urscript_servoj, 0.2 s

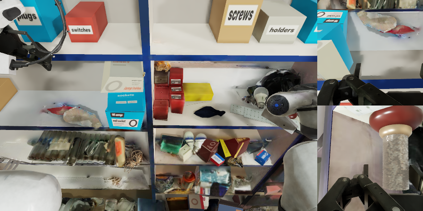R joints 89 -46 -117 -138 -148 117 131, 538 -621 444, 55 -70 -46, 79 62 -1, 64. L joints 2 -63 8 -161 6 127 5, 349 365 736, 47 2 -88, 0 100 2, 88. Camera -110 -2 1035, 72 2 -69, 2 -100 0
servoj([1.5593, -0.7947, -2.0408, -2.4102, -2.5888, 2.0361, 2.2833]) # right
rq_move(71) # right
servoj([0.0430, -1.0912, 0.1402, -2.8064, 0.1026, 2.2106, 0.0834]) # left
rq_move(0) # left

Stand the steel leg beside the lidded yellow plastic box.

servoj([1.5848, -0.8241, -2.0715, -2.3781, -2.6479, 2.0483, 2.2880]) # right
rq_move(70) # right
